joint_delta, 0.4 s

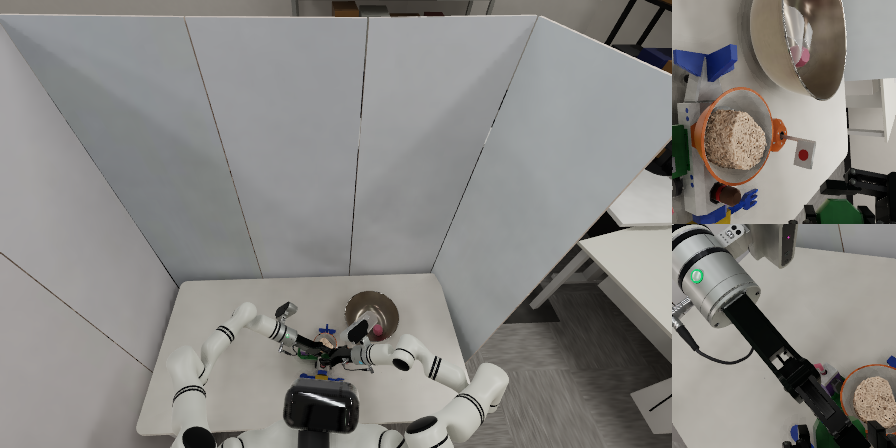R joints 28 77 -131 -112 67 42 19, 311 -42 173, 26 64 -72, 66 -67 -35, 54. L joints -52 -97 124 50 61 70 -178, 318 -33 172, -20 -80 -57, -13 -55 82, 39. Camera -84 -34 1295, 66 -4 -75, -4 -100 1

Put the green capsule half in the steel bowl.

R502504498501494502505469 L500500500500500500500483
